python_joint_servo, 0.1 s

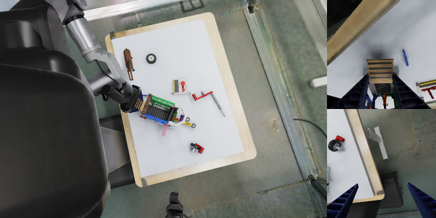R joints -30 -92 74 -132 -36 37 1, 201 -292 153, 24 15 -96, -28 -94 -21, 103. L joints -7 54 -70 -120 1 55 -134, 144 151 46, 22 -17 -96, 61 80 0, 47. Camera 211 -50 995, 4 16 -99, 97 -24 0
right.servo_j([-0.520, -1.611, 1.289, -2.307, -0.637, 0.640, 0.014])
right.gripper.move(0.103)
left.servo_j([-0.123, 0.934, -1.218, -2.103, 0.020, 0.952, -2.346])
left.gripper.move(0.047)

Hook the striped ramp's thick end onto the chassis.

left.servo_j([-0.099, 0.891, -1.201, -2.064, -0.009, 0.960, -2.382])
left.gripper.move(0.004)
